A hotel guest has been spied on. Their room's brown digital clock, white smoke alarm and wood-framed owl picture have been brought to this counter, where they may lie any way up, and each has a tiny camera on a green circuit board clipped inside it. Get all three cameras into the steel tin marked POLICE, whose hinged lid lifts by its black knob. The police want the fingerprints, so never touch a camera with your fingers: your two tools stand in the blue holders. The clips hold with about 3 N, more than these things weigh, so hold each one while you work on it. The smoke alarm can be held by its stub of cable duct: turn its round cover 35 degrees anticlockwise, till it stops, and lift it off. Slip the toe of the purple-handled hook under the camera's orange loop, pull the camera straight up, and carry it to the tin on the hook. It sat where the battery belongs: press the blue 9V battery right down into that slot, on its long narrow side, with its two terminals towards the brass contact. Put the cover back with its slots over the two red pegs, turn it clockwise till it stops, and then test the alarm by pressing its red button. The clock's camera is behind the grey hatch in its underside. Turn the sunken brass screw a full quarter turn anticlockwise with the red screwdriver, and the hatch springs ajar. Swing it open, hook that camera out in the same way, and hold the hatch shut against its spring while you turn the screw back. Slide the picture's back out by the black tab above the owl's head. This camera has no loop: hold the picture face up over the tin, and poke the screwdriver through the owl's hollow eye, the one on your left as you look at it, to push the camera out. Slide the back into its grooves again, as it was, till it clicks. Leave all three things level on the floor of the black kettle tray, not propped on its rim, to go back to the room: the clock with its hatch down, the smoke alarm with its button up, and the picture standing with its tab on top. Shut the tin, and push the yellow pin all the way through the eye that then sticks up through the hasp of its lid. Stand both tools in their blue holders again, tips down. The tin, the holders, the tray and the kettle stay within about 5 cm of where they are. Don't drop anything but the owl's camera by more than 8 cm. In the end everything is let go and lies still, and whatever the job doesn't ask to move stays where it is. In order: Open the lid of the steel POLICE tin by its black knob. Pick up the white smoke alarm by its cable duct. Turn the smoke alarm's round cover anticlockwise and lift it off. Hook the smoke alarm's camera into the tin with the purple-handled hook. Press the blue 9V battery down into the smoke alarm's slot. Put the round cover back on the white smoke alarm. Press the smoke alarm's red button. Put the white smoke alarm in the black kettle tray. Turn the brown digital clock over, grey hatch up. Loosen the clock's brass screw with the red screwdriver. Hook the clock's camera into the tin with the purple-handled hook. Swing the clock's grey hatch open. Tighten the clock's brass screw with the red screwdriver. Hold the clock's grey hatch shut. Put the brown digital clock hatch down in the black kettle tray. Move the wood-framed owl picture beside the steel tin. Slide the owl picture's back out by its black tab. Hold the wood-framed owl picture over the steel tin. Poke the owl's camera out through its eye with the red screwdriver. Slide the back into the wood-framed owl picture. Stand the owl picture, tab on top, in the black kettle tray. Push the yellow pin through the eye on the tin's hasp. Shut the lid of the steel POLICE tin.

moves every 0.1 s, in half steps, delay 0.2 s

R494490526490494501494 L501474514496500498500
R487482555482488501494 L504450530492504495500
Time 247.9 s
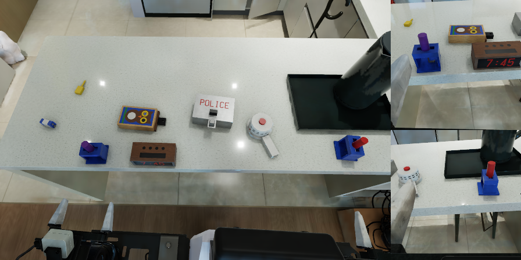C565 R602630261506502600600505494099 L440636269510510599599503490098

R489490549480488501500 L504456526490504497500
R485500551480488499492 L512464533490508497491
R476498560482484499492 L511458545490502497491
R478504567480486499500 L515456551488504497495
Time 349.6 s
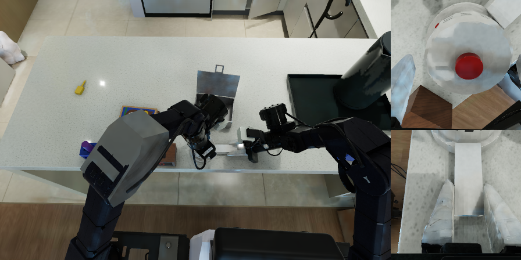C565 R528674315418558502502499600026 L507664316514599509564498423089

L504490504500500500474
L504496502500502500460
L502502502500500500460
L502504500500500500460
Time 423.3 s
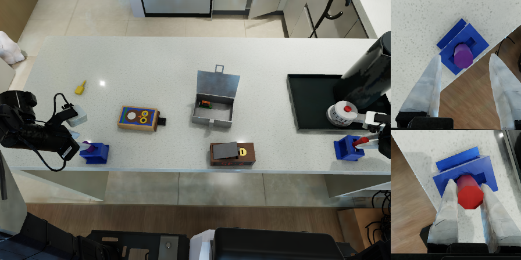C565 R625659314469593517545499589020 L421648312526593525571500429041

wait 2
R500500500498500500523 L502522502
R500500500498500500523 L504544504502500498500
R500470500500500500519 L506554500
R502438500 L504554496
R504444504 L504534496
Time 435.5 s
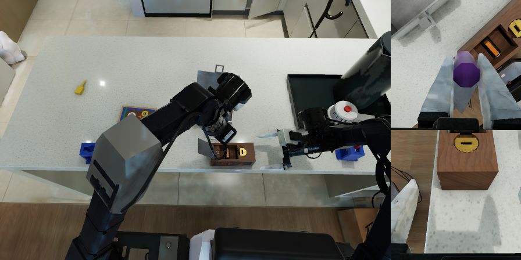C565 R550666310411546500500500600093 L520644318523594523571500429020

L531496482504500496490
L531496478504502496490
L527496480
L519498487502500496490
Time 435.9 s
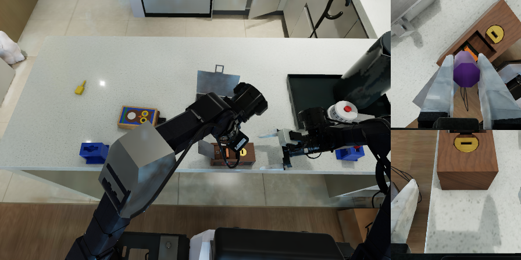C565 R550666310411546500500500600093 L528645314525594524570500429020

L517498489
L515496491
L515496489
L515498491
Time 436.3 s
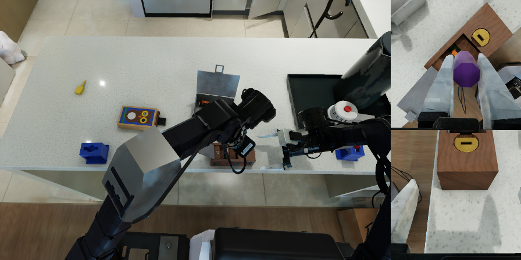C565 R550666310411546500500500600093 L531645312526593525570499429020

L513496491
L510494495
L504494498
L502494500
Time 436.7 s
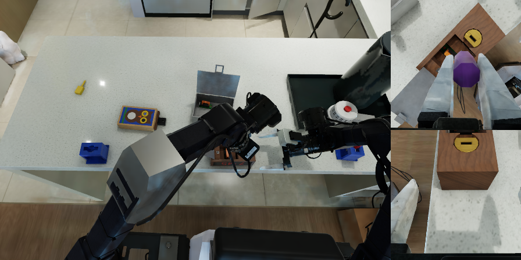C565 R550666310411546500500500600093 L533646310526593524570499428020

L500494500
L500494500
L502494502
L502494502
L500496500
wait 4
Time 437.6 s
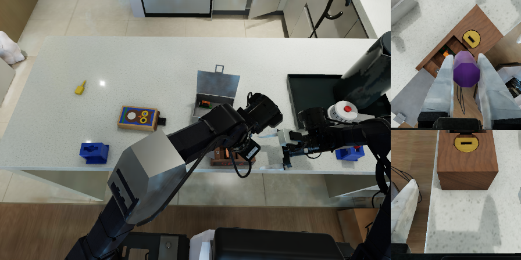C565 R550666310411546500500500600093 L533645310527593525570499429020

hold
R484508501
R470514500
R470512496
R473516492
R476516497
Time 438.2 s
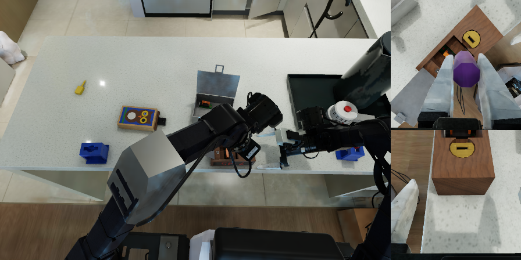C565 R547667310411546501501499600093 L533645310527593525570499429020

R476516495
R484510495
R486510495
R484510499
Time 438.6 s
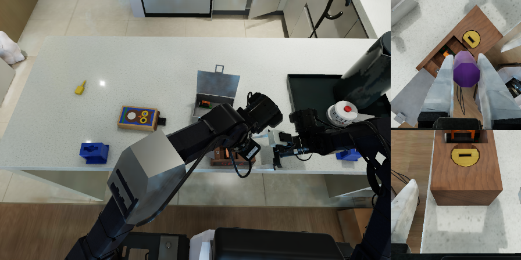C565 R544669310411546501500499600093 L533645310527593525570499429020

R482512497
R482512495
R484512495
R490508495498498498460
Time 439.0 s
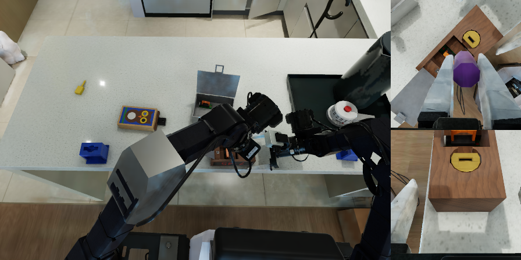C565 R542670310411546501501499600093 L533645310527593525570499429020

R494506496498498498460
R496504498500500500460
R496504498500500500460
R496502498500498500460
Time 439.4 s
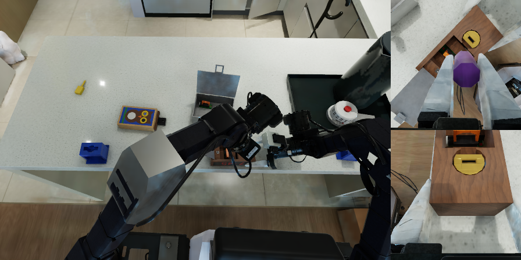C565 R541671310411546500500500600062 L533645310527593525570499429020

R496502498500498500460
R496504498
R496504498
R496504496
R498504496
hold
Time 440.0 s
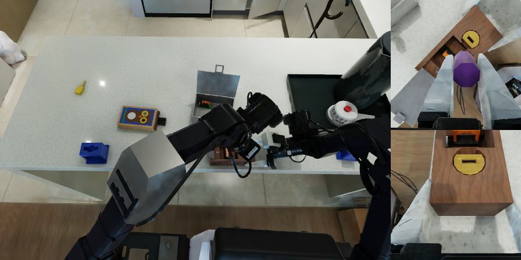C565 R540671310411546500500500600062 L533645310527593525570499429020

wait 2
L498508502
L494518504500498500490
L492528504
L494532502
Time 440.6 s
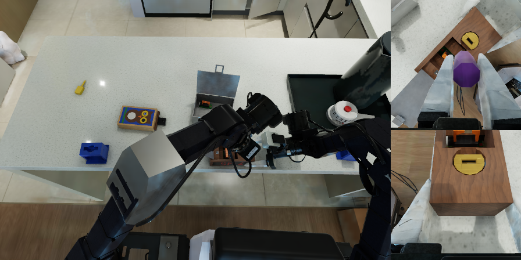C565 R540671310411546500500500600062 L533646310527593525570499429020

L494530504
L494526504
L494516504
L488508505
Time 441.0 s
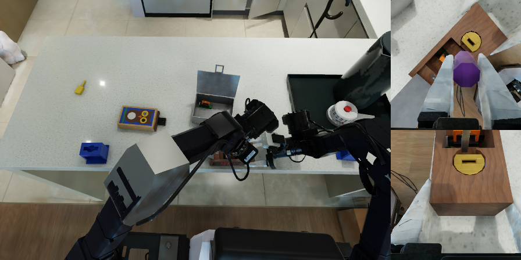C565 R540671310411546500500500600062 L533651310527593525570499429020

L484502505
L482500505
L482500505
L480500505
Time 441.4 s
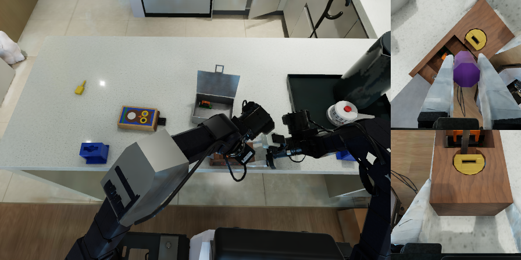C565 R540671310411546500500500600062 L532653310526593525570499429020

L480500505
L486498505
L492498504
L496500504
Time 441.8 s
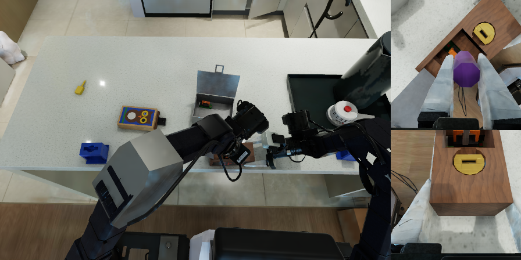C565 R540671310411546500500500600062 L528653310526593526571500429020

L498502504
L498502504
hold
hold
hold
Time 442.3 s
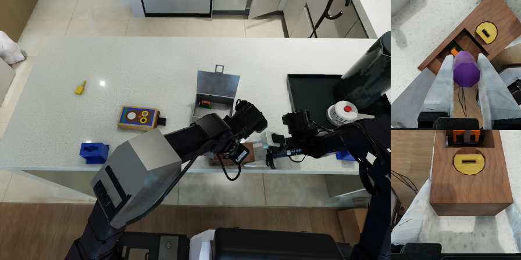C565 R540671310411546500500500600062 L528653310526593526571500429020

hold
L500494498
L502486496
L502480496
L504474498502502498490
L502470498
L504462498
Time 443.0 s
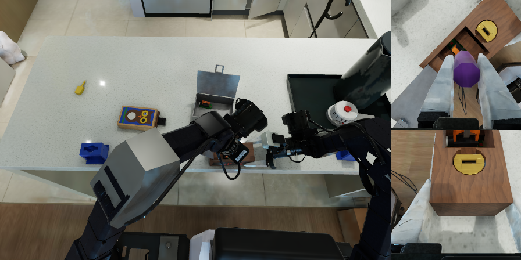C565 R540671310411546500500500600062 L527651310525593525571500429020

L506444500
L506434500
L506456498
L508480500
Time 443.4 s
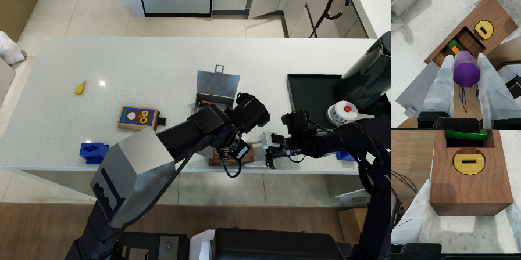C565 R540671310411545500499500600062 L527643310525593525571500429020

L504500496
L504502496
L504500496
L504500496
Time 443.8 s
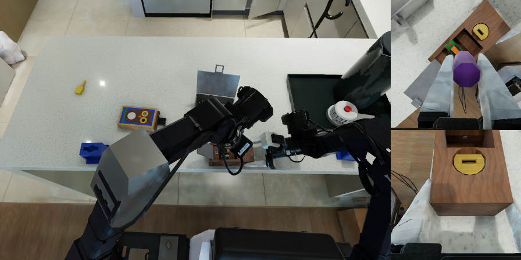C565 R540671310411545500499500600062 L527640311527593526571500429020

L504500496
hold
hold
hold
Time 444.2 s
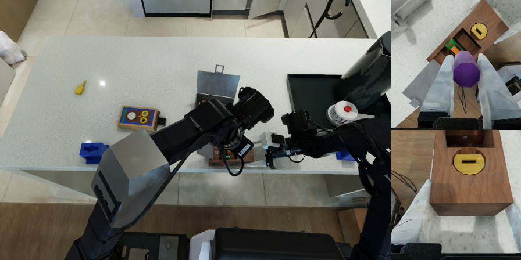C565 R540671310411545500499500600062 L528640310527593526570500429020

hold
hold
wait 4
R500500500500500498524 L483490523504508500490
R500500500500500500524 L467478544508516498490
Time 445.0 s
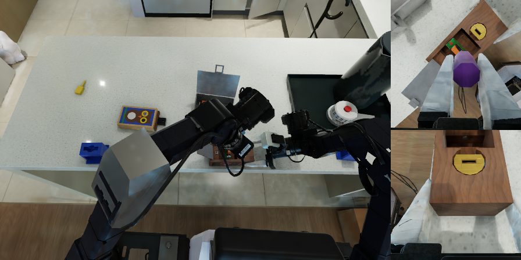C565 R540671310411545500500500600062 L528640310527593526570500429020

R498496500500500502520 L465478546508508498490
R522472503 L461470551510506495490
R550460505 L461470551510516497490
R549466509 L465474546508510496490
